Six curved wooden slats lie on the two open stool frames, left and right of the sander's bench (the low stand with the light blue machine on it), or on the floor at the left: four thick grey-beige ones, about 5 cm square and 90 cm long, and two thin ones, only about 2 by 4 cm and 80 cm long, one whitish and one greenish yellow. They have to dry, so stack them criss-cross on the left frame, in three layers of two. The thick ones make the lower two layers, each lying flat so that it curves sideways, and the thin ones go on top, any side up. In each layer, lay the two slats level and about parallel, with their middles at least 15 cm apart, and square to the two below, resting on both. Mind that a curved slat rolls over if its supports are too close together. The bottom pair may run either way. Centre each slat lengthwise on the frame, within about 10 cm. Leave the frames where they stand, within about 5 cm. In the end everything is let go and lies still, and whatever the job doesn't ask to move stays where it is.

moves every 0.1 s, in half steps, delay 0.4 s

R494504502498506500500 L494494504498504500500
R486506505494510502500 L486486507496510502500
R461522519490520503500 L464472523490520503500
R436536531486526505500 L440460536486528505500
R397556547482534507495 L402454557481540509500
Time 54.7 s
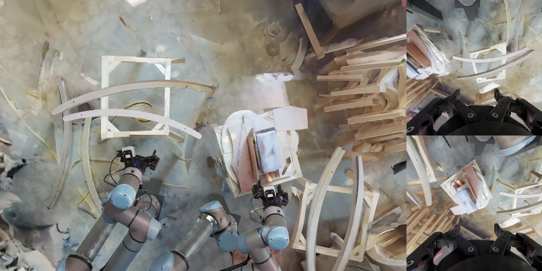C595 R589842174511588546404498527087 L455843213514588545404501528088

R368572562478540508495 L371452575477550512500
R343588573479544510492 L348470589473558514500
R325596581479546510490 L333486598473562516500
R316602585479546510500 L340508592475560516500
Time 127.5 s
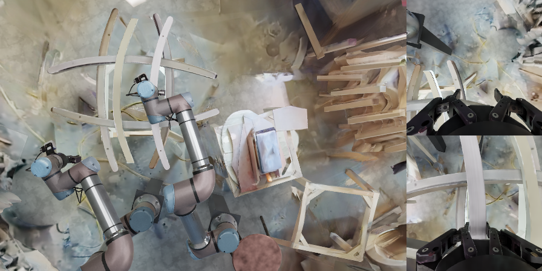C595 R456933276500600500400500505044 L353905196500600500400500507087

R502522502
R502550500
R502576500
R502592498
R502594498
R502582496
R502570496
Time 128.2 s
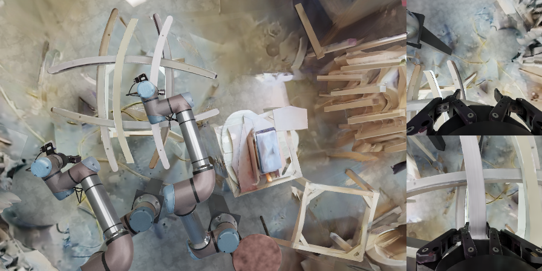C595 R456934277500600501400500505044 L353905196500600500400500507087

R502552496
R502536496
R502526496498500500514
R502520496498500500507
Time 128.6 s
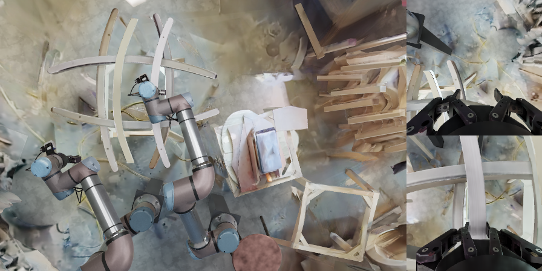C595 R456943277500600501400500505044 L353905196500600500400500507087

R502514496498500500507
R502508498498500500507
R502502498500500500533
R502500498500500500528
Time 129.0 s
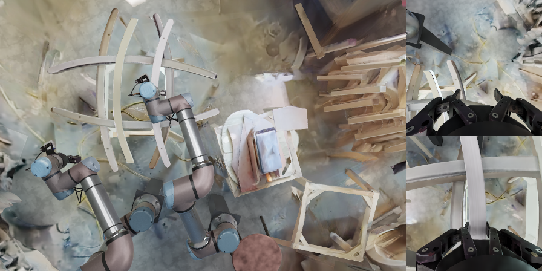C595 R456948277500600501400500505044 L353905196500600500400500507087

R500486498500500500537
R500474500500500500537
R498444502500500500524
R498416502500500500510
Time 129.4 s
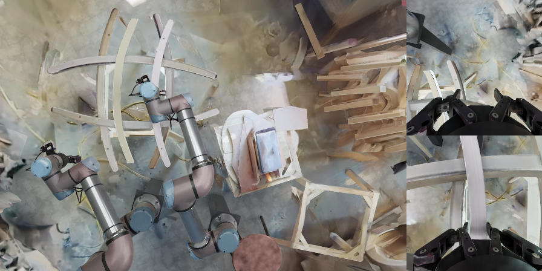C595 R456949276500600500400500505051 L353905196500600500400500507087

R498382504
R498356502
R498350502
R498352502
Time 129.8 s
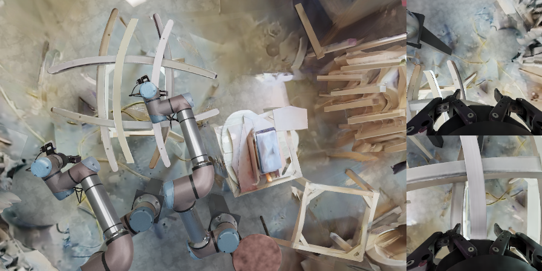C595 R456948276500600499400500505087 L353905196500600500400500507087

R498378502
R498402502
R498432502
R500454500
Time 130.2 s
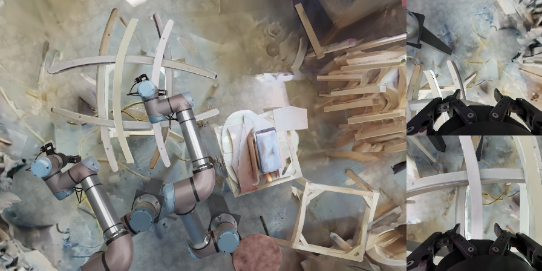C595 R456933276500600499400500505088 L353905196500600500400500507087

R500470500
R500480500
R498486502
R498488502
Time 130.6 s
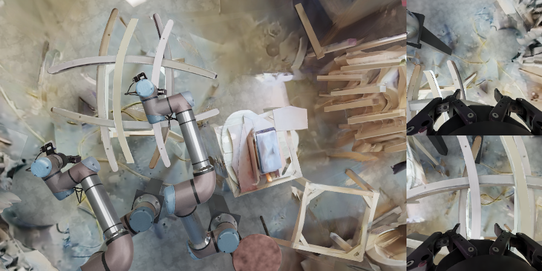C595 R456922276500600499400500505088 L353905196500600500400500507087

R498490502
R498492502
R500496500
hold
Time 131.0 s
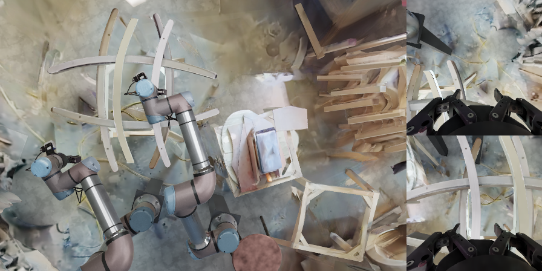C595 R456920276500600499400500505088 L353905196500600500400500507087

hold
hold
hold
hold
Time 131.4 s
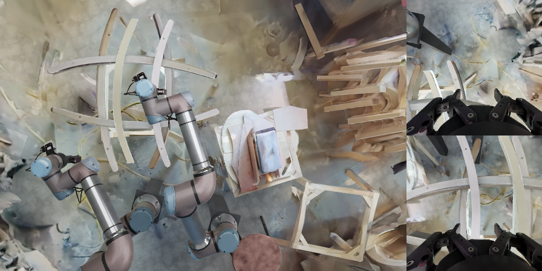C595 R456919276500600500400500505088 L353905196500600500400500507087

hold
hold
hold
hold
hold
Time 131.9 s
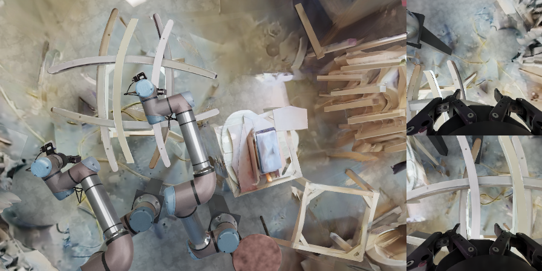C595 R456919276500600500400500505088 L353905196500600500400500507087

hold
hold
hold
hold
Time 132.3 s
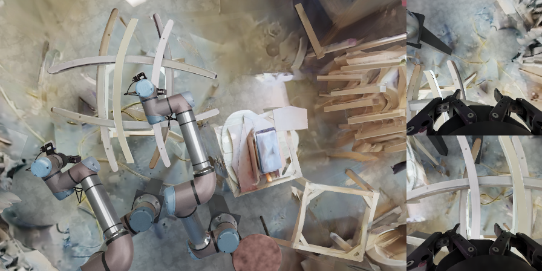C595 R456919276500600500400500505088 L353905196500600500400500507087

hold
hold
hold
hold
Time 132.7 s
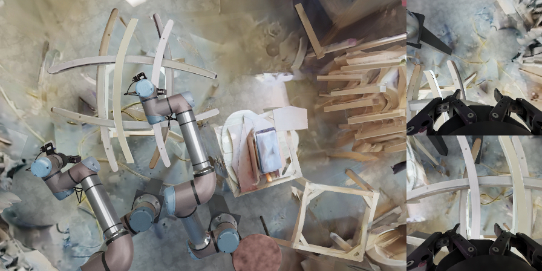C595 R456919276500600500400500505088 L353905196500600500400500507087

hold
hold
hold
hold
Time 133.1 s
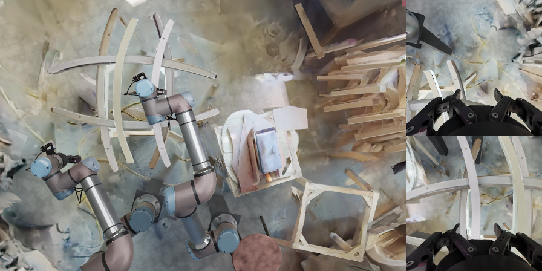C595 R456919276500600500400500505088 L353905196500600500400500507087

done
